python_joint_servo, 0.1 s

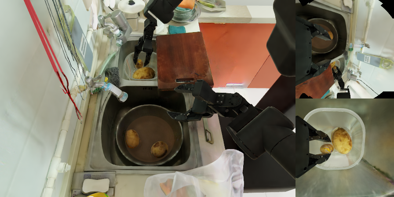R joints -67 -43 112 -59 -23 7 30, 513 -324 87, 21 14 -97, 98 -2 21, 48. L joints -32 77 -75 -141 82 -2 37, 375 116 345, 71 -44 -55, -31 -90 31, 85. Camera 461 522 957, 0 -56 -83, -100 -1 0
right.servo_j([-1.163, -0.752, 1.951, -1.036, -0.399, 0.123, 0.526])
right.gripper.move(0.048)
left.servo_j([-0.561, 1.338, -1.306, -2.463, 1.438, -0.037, 0.650])
left.gripper.move(0.085)

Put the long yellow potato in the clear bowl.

right.servo_j([-1.149, -0.735, 1.948, -1.003, -0.401, 0.109, 0.523])
right.gripper.move(0.004)
left.gripper.move(0.086)
